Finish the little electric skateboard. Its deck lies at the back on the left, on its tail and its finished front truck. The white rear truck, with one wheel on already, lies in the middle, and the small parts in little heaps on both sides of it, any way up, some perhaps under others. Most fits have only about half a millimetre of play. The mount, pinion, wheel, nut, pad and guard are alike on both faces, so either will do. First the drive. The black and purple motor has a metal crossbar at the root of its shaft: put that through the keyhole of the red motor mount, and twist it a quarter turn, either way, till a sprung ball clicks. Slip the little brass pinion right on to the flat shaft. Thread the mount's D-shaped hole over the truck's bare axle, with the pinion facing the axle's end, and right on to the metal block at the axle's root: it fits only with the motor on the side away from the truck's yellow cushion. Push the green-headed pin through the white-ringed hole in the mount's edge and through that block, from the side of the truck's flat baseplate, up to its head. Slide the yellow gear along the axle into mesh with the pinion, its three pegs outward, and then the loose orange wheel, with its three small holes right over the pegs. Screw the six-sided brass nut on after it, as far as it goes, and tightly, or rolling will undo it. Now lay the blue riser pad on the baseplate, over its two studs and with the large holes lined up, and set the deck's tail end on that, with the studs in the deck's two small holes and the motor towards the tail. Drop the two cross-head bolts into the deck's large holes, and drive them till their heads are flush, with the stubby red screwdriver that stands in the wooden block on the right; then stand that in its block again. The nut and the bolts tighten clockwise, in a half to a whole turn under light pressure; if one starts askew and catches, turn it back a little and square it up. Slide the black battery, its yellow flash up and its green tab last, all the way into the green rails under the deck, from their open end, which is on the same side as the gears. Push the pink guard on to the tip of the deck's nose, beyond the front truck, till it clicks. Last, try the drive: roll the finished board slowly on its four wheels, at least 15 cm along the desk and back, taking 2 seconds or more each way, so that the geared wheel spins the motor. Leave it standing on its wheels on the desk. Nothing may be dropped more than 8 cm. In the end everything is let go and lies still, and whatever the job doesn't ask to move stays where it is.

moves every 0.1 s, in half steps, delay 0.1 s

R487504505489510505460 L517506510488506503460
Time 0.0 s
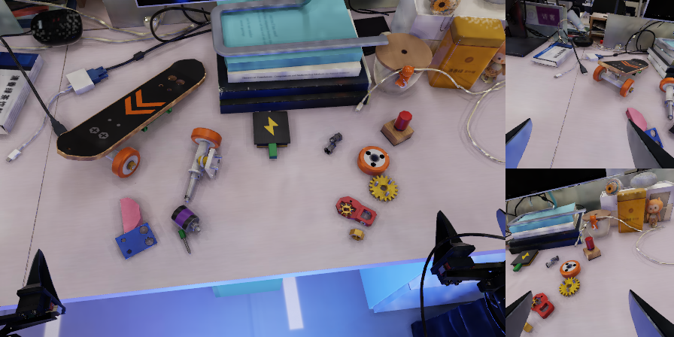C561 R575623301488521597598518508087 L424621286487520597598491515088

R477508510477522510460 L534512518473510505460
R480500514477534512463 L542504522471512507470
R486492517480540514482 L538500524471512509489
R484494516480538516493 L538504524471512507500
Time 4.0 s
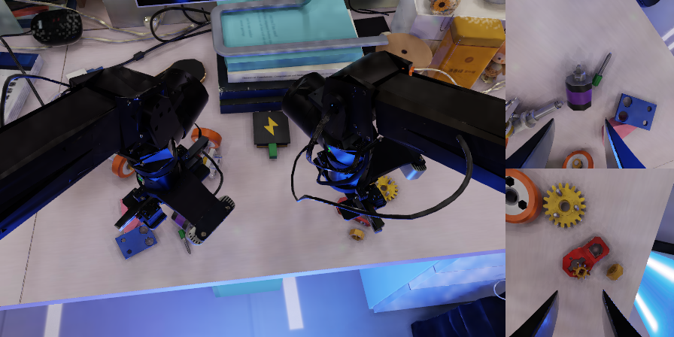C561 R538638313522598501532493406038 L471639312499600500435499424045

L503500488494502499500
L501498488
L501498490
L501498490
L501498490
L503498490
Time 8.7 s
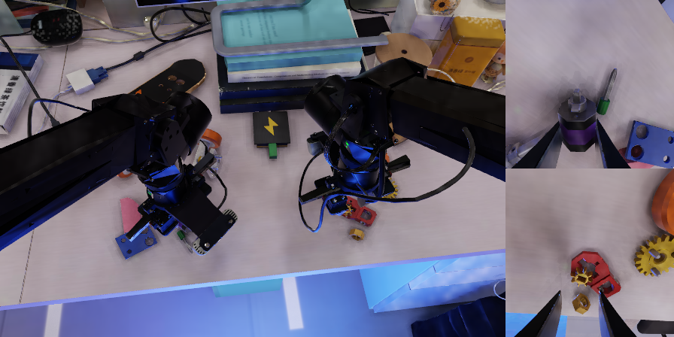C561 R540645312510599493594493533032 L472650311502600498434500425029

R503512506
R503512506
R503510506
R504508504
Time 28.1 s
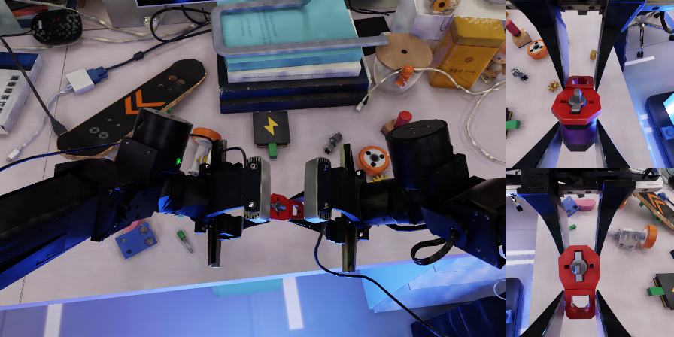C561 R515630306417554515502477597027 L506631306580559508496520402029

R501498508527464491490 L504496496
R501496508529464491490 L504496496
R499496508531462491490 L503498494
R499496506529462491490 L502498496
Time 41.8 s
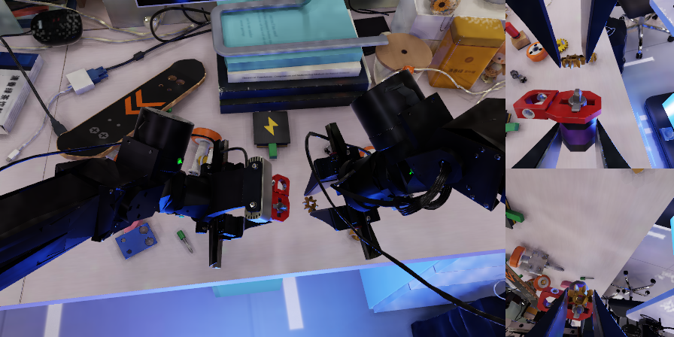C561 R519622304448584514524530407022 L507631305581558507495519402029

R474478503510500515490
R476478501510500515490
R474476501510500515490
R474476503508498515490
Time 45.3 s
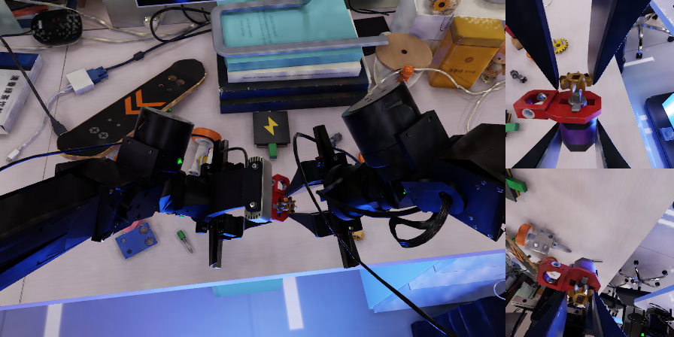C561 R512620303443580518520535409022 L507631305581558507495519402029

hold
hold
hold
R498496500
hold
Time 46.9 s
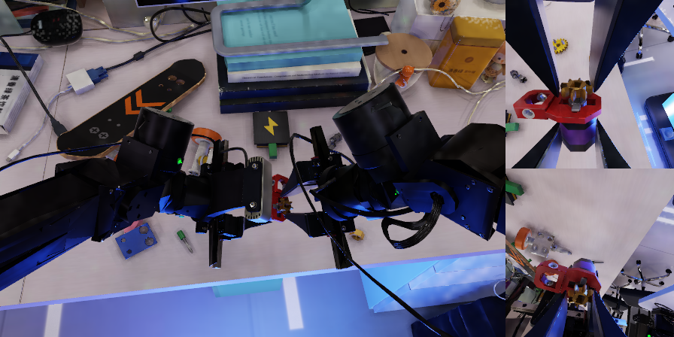C561 R511621303443580518519534408022 L507631305581558507495519402029

R498504500512482497490
R496502500508490499490
R494506501498502502490
R494508503492512503490
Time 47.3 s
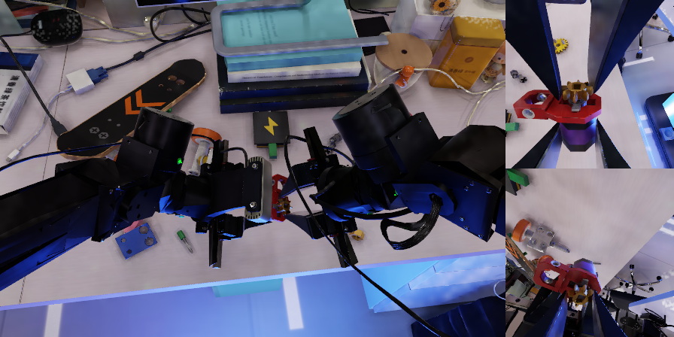C561 R511621303443580518526538411022 L507631305581558507495519402029

R494506503492512503490
R498502502496506502490
hold
hold
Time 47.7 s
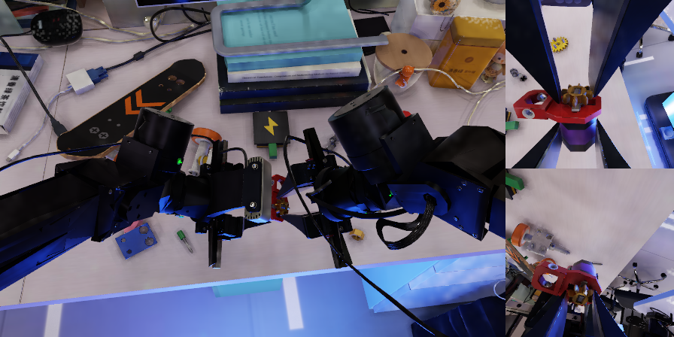C561 R510622304443580518522536409022 L507631305580559508495519402029

hold
R498502502500502502514
R498502502500502500509
R498500502500500500507
hold
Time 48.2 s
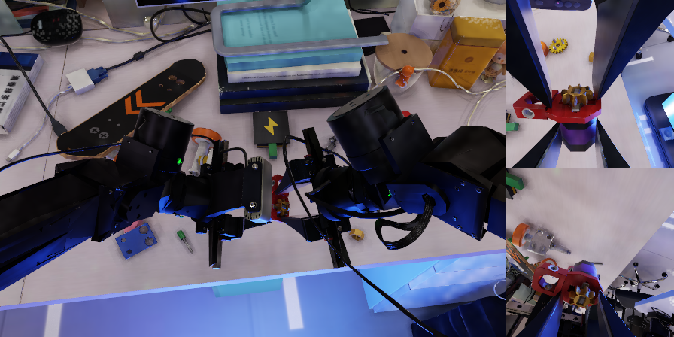C561 R510622304443580518521535409031 L507631305581558507495519402029

hold
hold
R511476513500498500511
R517452526500496500511
R514462520521466494507
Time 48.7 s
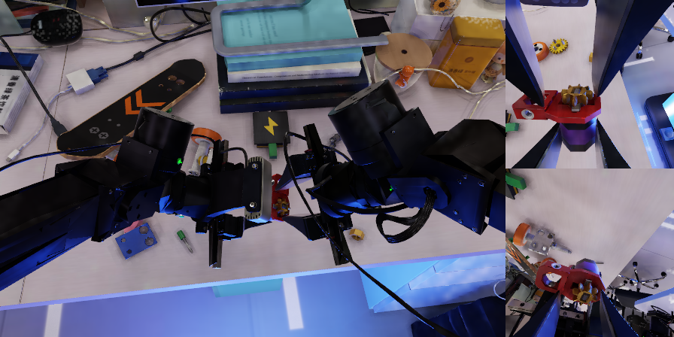C561 R511618306443580517522534409040 L507630306581558508495520402029

R505486507544440486500 L498504498
R501504492552422481500 L498504498
R499502494556418482500
R499502494556418482500
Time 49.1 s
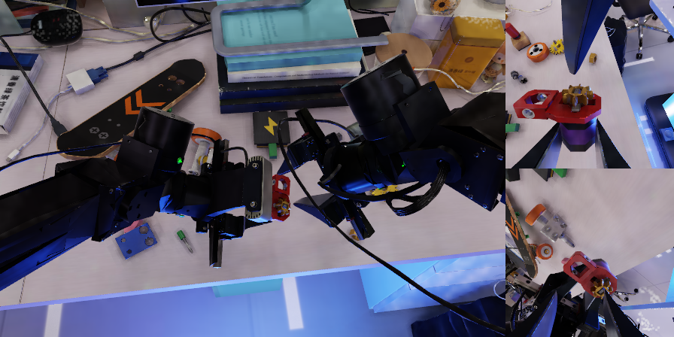C561 R512616307443581518557554438041 L507630305581558507495519402029

R498500496558418482500
R498498496558416482500
R496498498558416482500
R496504504537444490500
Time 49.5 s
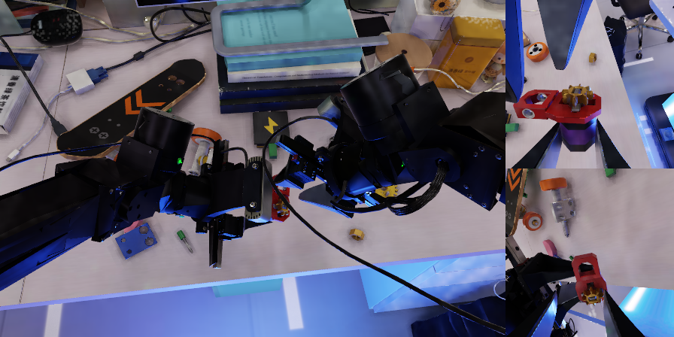C561 R513617307444581518581558494041 L507630305581558507495519402029

R493510507517472496500
R493510511504490500500
R493506513502494502500
R491502511502494504500
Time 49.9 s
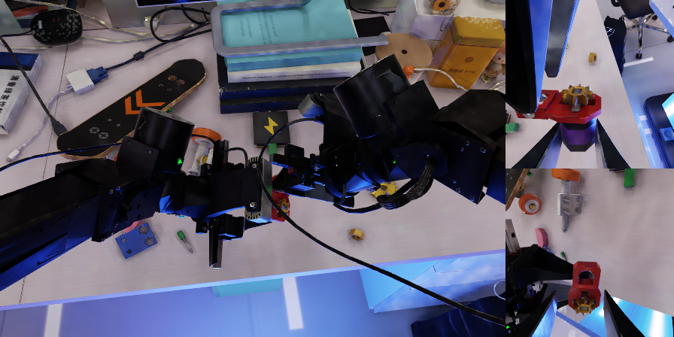C561 R512620309444581517583555507041 L507631305581558507495519402029

R491504511502494504500
R491504511502496504500
R493500507
R494496501
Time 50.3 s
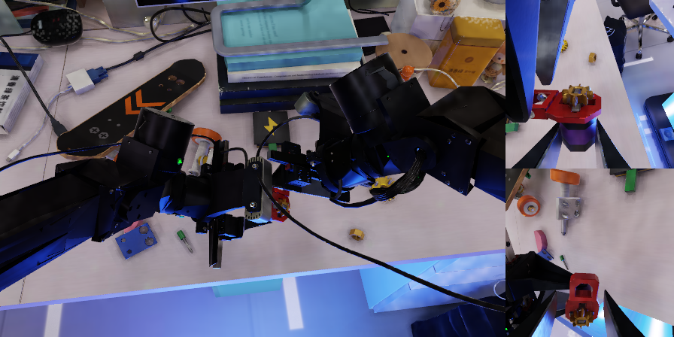C561 R512621310444581516583556508041 L507631305581558507495519402029

R496494500
R496494500
R496494500
R496494500
R498496500
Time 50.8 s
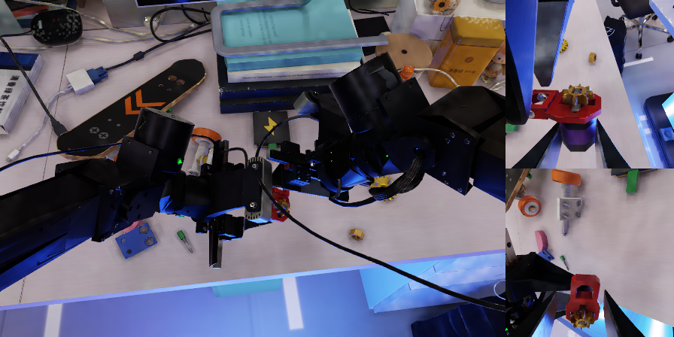C561 R511621310443581516582557509041 L507631305581558507495519402029

hold
hold
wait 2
R498504500
R494510499502500502500
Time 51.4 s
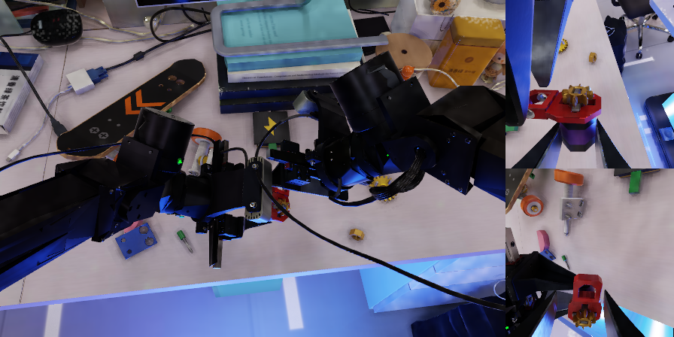C561 R511621311442580516582557509041 L507631305581558507495519402029

R494516499504500502500
R494516499
R494508499502500502460
R498504500502500500460
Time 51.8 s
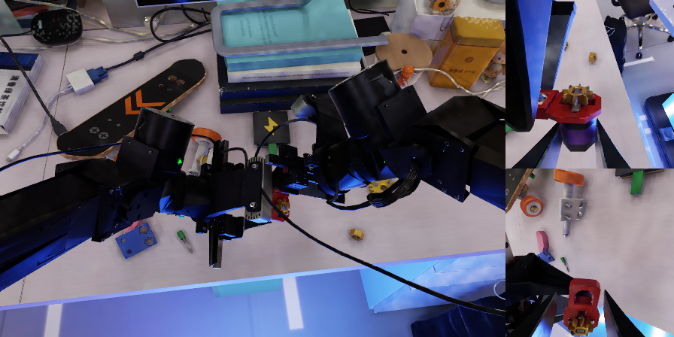C561 R510623311441579518581558511027 L507631305581558507495519402029

R500504500500502500473
R500502498498502500474
R500502498498500500474
R500504498498500500474
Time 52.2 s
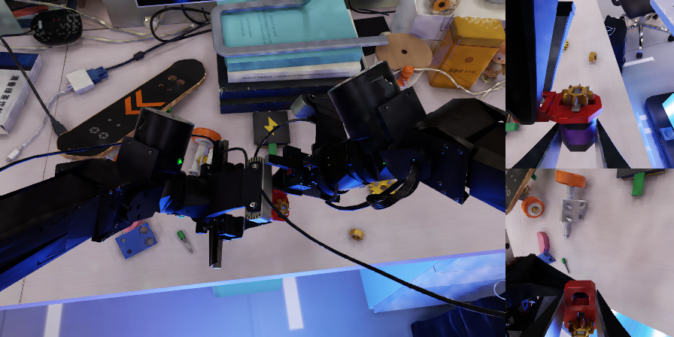C561 R510623311441578518580558511026 L507631305581558507495519402029

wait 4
L500500500500500498514
L500500500500500498512
L500498502500500498510
hold
hold
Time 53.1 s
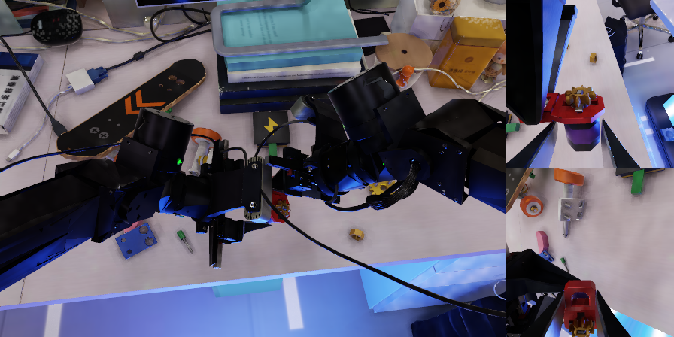C561 R510623311441579517580558511026 L507630305581558508495520402040

hold
L474486501502498502500
L447472505
L447470503504498502500
R513490489508500497490 L453494523509494507500
R529482477515500494490 L457510544517488512500
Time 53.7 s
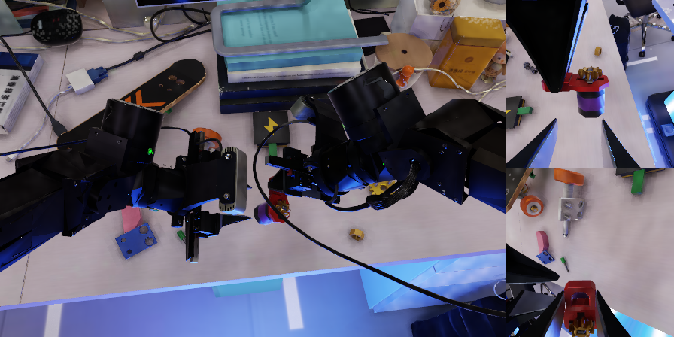C561 R511623310441579518581558511026 L499626307580558511498522402040

R533478475519500492490 L458516552519484514500
R535478475519498492490 L456520560521482514500
R537482474519498490490 L455524562521482514500
R533482475519498492490 L456524558519484514500
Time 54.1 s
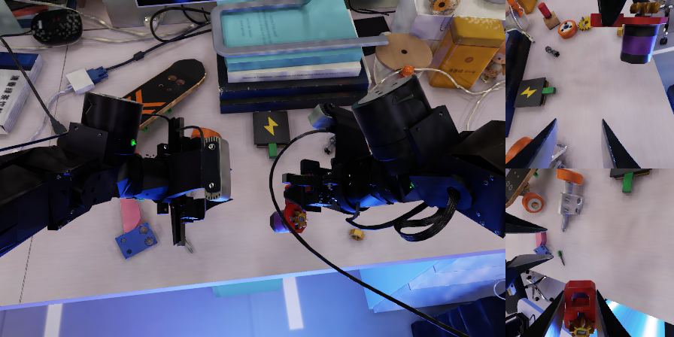C561 R517619304444579526583554517026 L490629317574562526506533406040

R519490488536468482490 L474514535544516523500
R508498499551438473490 L490508515567548535500
R504500502562420466490 L497506506580566541487
R504500502564414464490 L498506504584572543487
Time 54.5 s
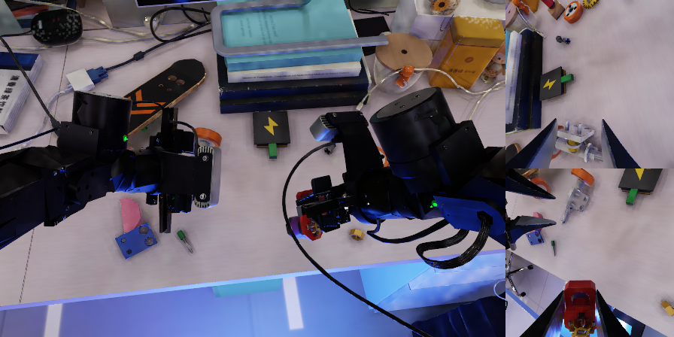C561 R519618303445578529577534554026 L487630322571563532480562424035

R502500502566414465490 L498504502586574543492
R502500502566414465490 L498504502586574543500
R520488486553444471490 L496506502586572543500
R539474472540474480490 L496504502586572543500
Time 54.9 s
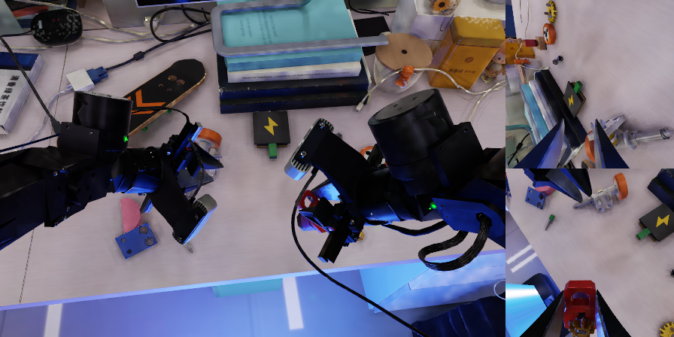C561 R521618302446578531544495590026 L487630322570563532439577483027

R550468463532492487490 L498504502586572543500
R552472463528496487490 L498502504586574543500
R535486477517498490490 L479510526563540537500
R515496495509500493490 L461516550539506526500
